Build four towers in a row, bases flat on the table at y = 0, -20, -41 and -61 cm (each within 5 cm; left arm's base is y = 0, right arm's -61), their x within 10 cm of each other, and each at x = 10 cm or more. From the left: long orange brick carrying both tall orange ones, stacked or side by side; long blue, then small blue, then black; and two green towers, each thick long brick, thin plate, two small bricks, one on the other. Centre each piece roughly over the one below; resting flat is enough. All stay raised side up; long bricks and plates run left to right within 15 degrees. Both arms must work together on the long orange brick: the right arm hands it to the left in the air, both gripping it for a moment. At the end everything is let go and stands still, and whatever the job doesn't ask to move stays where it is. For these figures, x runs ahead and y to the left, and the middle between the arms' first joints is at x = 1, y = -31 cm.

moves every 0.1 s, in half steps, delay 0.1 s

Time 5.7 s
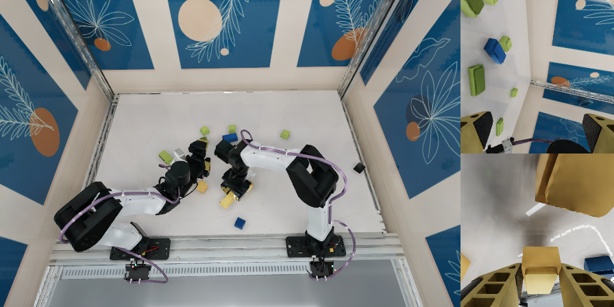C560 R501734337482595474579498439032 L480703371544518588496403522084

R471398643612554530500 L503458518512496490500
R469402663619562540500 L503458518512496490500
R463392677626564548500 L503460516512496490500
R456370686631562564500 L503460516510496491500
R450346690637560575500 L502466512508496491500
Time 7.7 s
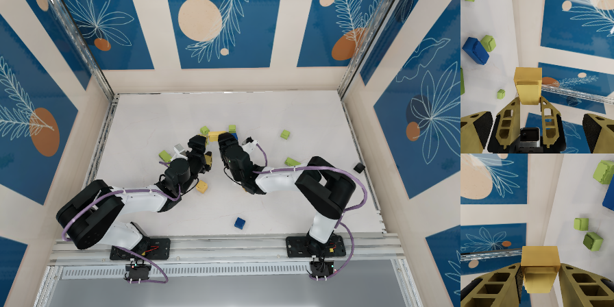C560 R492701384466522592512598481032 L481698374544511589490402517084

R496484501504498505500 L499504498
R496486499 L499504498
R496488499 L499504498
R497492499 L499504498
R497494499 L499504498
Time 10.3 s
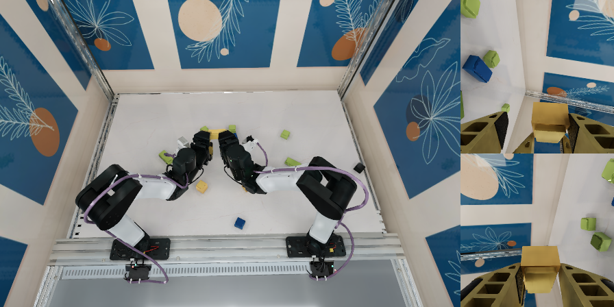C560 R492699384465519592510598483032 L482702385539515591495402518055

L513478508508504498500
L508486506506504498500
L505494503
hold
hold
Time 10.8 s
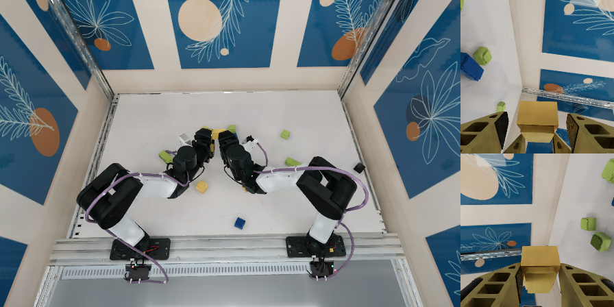C560 R492699384465519592510598483032 L484700386541512590495401516055

hold
L500498500500498500471
L500500500500498500471
L500502500500498500486
L501500502500498500495
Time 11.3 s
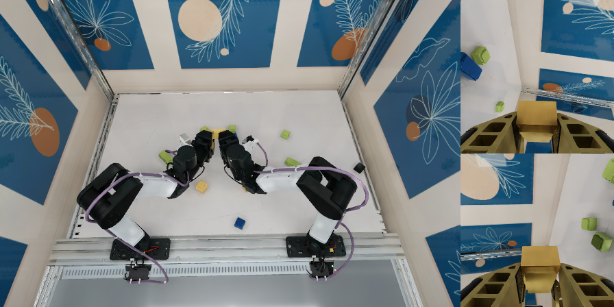C560 R492699384465519592509598484032 L484699386542511590494401515031

L501500502500500500495
L501500502500500500495
L500500500500500500505
hold
R497502499498500501540
R497502499498500501540
R497502499500500500533
R497504499498500501512
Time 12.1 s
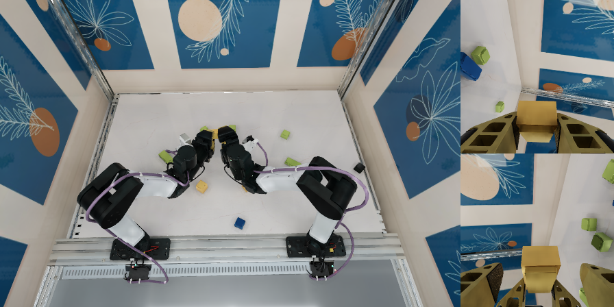C560 R492699385466519592509598484070 L484699386542511590494401515031

R503502489498500501506 L496502499
R508500479 L492502500
R517496459 L477502499
R523502440 L462504499
R517524448495498483500 L458506494498500501500
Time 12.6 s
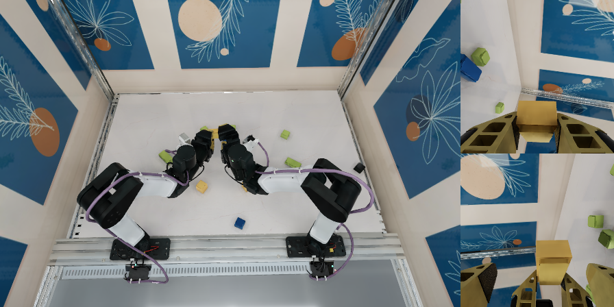C560 R492695382464516592506599485082 L483699387541511591494401515031

R510540472493498471500 L462508487496502501500
R493558490491488444500 L459514477485506500500
R479568494492478421500 L452520473475510500500
R461568495494462408500 L428546464451512498500
R452576494496450399500 L412574454430514499500
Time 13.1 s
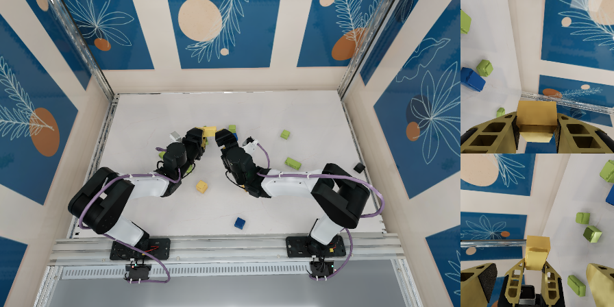C560 R491695378461524589526596485082 L474698388540514591494402518031

R449598491494438393500 L400602441411516498500
R450616488494432389500 L398622429397518499500
R454620487496424392500 L403624424390520497500
R455616485499418398500 L409612417391522494500
R455612483502412405500 L412606408391522492500
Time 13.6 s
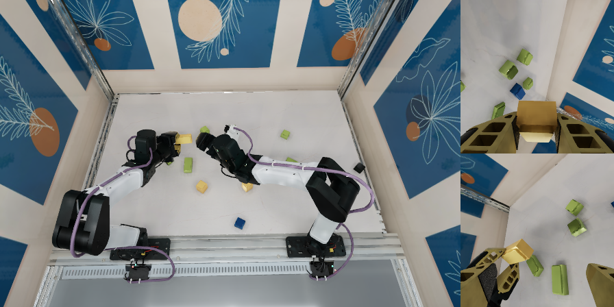C560 R479701378450546574572569506082 L448709386540551576493419559031

R456608480504408413500 L414614399387520494500
R455606478506402420500 L417614390386518492500
R457606478509398428500 L419602383388516491500
R457604478511394436500 L434584384401514491500
R459604475514392443500 L448568388409512491500
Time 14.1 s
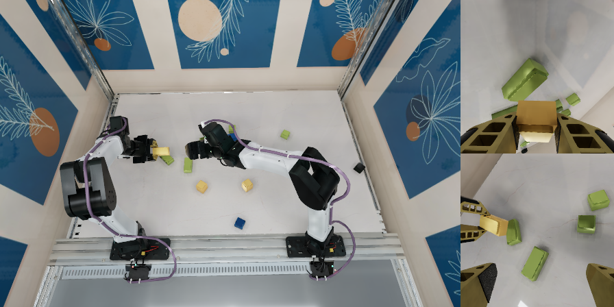C560 R469709379442563552581534548082 L426725382540582540494459591031

R458602473516388451500 L474548397428510491500
R459600471517386459500 L488536407441508493500
R461598468517388467500 L501520418456504495500
R466598467515390474500 L507510429465502494500
R477596465511408482500 L510506438469500495500
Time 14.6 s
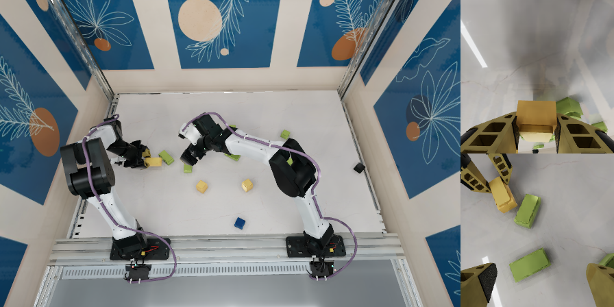C560 R457719379435573521535505593082 L417734375542590512499487599031

R487592466504426486500 L509504443471500494500
R502584466498450488500 L510504445473498494500
R507572470493468490500 L510504445473498494500
R511560476491480490500 L509504447475498493500
R510556480489488491500 L510504453477498495500
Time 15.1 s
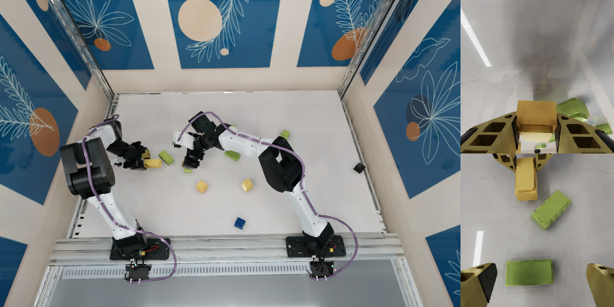C560 R453725377433574505502495600082 L417735373543590509499491600031

R510556484487492492500 L511504461482500495500
R510558484487494492500 L509502470486500496500
R510558486487494492500 L507502477489500497500
R512552486487496492500 L506504486493500498500
R509534489492498494500 L503504491
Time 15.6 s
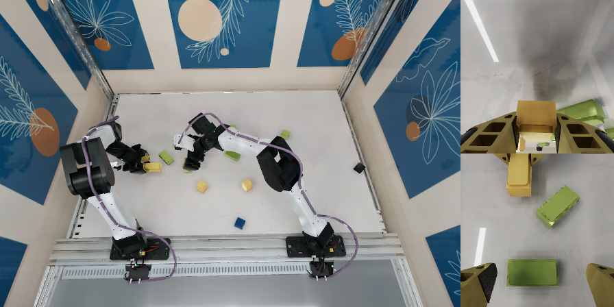C560 R453729376434576501498497600082 L418734368544590502499499600031

R505510494 L503504495
hold
hold
hold
hold
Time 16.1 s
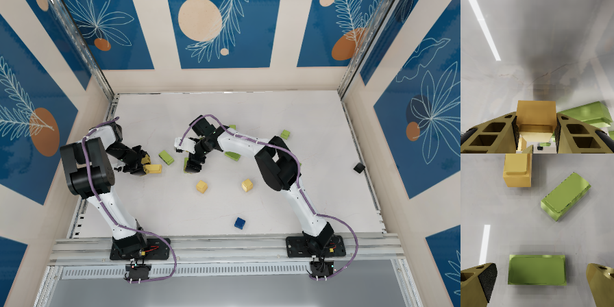C560 R454732375436577498497500600082 L418735367545589500499501600031

R497518499 L501508502
R491538499497502499500 L501518502501498502500
R496554495 L501524504
R500566492 L499528509
R502552493 L495518516506498505500
R496528499 L493510519508498504500
R489508505502502506500 L493504519508498504500
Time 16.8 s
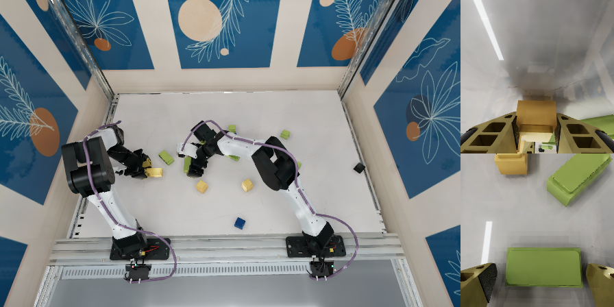C560 R456740373438578496497503600082 L418739365545589498499503600031

R489504505502502506500 L495502516507498502500
R490506503 L497502516505498503500
R492508500 L497502516505498503500
R494510500 L496504514
R497510499 L497502511
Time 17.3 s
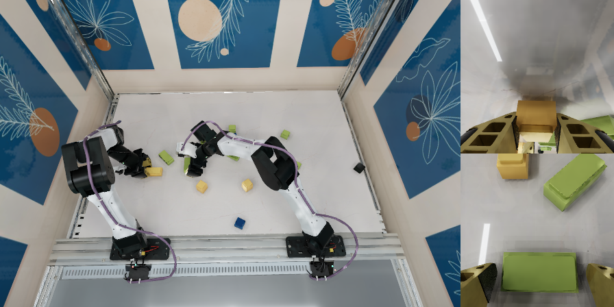C560 R455739374436577497497501600082 L418739366544590499498502600031

R499510498 L498502507503498501523
R502504499 L499502504503498501523
R500500500500500500477 L501492502500500500514
R500500500500500500477 L500486500
R499500498500500500488 L502456499
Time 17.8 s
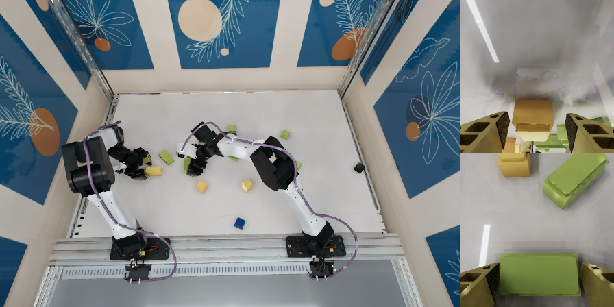C560 R455741374436577498498502600067 L417739367543590501497500600053

R500502500500500500495 L502428499
R500486500500500500495 L503402501504508501500
R502470499 L506386498509516503500
R502430499500500500506 L511398496518534505500
R502390499 L516416497525550507500
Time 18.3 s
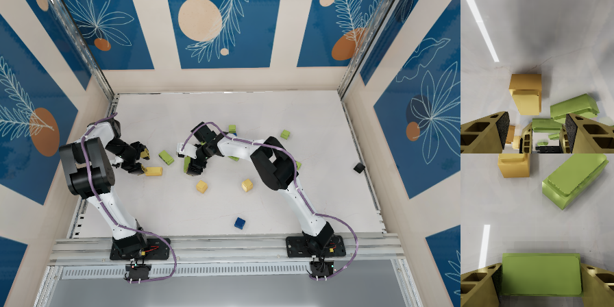C560 R455741374436577497498502600063 L417730370543590502500498600053

R514376498499504498500 L520444498531568511508
R525372499502508499500 L519462500536578514508
R573390494500524492500 L519466509543586516511
R614408489498538486500 L516464516547590517507
R663432491497556478500 L513464521552594517510
